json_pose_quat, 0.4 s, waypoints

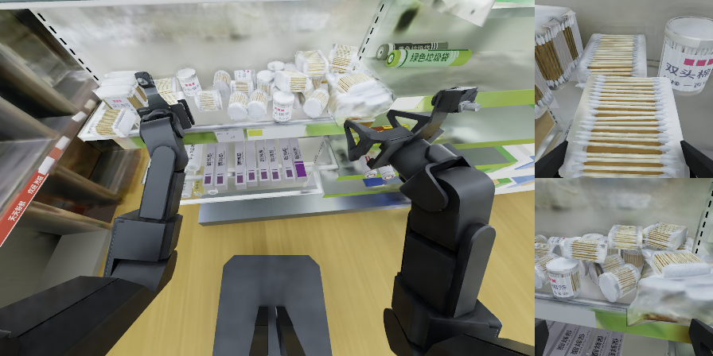R 478 -183 123, 95 29 -8, 29 -96 0, 99. L 631 314 33, 89 34 -32, 35 -94 -1, 71. Base. Camera 218 24 343, 50 0 -87, 0 -100 0
{"right": {"position": [0.478, -0.183, 0.123], "rotation": [0.100, -0.728, -0.110, -0.670], "gripper": 0.099}, "left": {"position": [0.631, 0.314, 0.033], "rotation": [0.109, -0.799, -0.143, -0.574], "gripper": 0.071}, "base": [0.000, 0.000, 0.000]}

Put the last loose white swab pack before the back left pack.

{"right": {"rotation": [0.100, -0.728, -0.110, -0.669]}, "left": {"position": [0.637, 0.318, 0.029], "rotation": [0.109, -0.800, -0.145, -0.572], "gripper": 0.030}}
